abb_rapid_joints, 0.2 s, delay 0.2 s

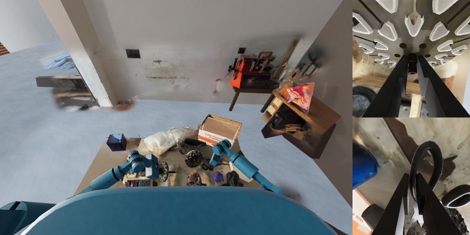R joints 123 -92 52 55 18 -77 -25, 482 -294 35, 11 4 -99, -84 54 -7, 9. L joints -96 -87 145 -96 -17 76 25, 377 115 93, 6 -38 -92, -98 -18 1, 13. Torso joints 432. Base. Camera 60 1 936, 72 0 -70, -1 -100 0
T_ROB_R: MoveAbsJ [123.0,-91.6,51.6,55.0,17.6,-76.7,-25.3], vmax, fine, tool0;
T_ROB_R: g_MoveTo 9.1;
T_ROB_L: MoveAbsJ [-96.0,-86.6,144.7,-96.3,-16.6,76.4,24.7], vmax, fine, tool0;
T_ROB_L: g_MoveTo 13.3;
Set_torso [431.6];
Set_base [0.0,0.0,0.0];

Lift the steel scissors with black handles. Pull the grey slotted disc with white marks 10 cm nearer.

T_ROB_R: MoveAbsJ [122.2,-90.6,51.4,57.6,16.2,-76.8,-25.3], vmax, fine, tool0;
T_ROB_R: g_MoveTo 0.0;
T_ROB_L: MoveAbsJ [-94.1,-86.3,145.3,-98.9,-14.9,77.2,23.7], vmax, fine, tool0;
T_ROB_L: g_MoveTo 0.0;
Set_base [-0.2,0.1,0.0];
